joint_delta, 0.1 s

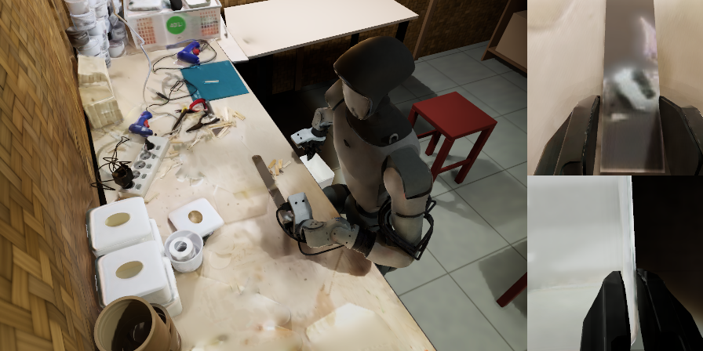R joints 38 -9 -30 -8 -12 24 52, -34 -312 -62, 25 1 -97, 2 -100 -1, 6. L joints -14 24 -33 -23 19 33 -62, 164 -31 10, 0 -76 -65, -100 2 -2, 32. Camera 465 513 855, -25 -64 -73, -93 37 0

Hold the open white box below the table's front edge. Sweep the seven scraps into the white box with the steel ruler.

R500500500500500500500494 L546524445436535514493468
